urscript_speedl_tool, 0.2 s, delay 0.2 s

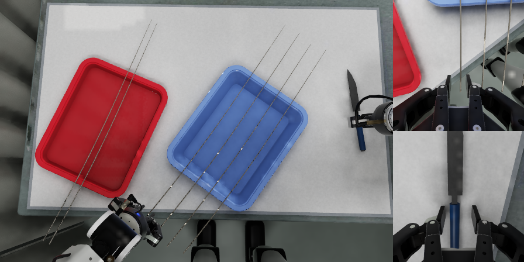R 429 821 151, -1 99 15, 100 -1 9, 43. L -128 769 -83, 11 99 10, 77 -2 -63, 29. Camera 837, -1 99 15, 100 1 0

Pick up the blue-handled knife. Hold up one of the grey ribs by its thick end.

speedl(in_tool([-0.001, 0.003, 0.005, 0.00, 0.00, 0.00]), a=5) # right
rq_move(133) # right
speedl(in_tool([0.000, 0.000, 0.000, 0.00, 0.00, 0.00]), a=5) # left
rq_move(174) # left
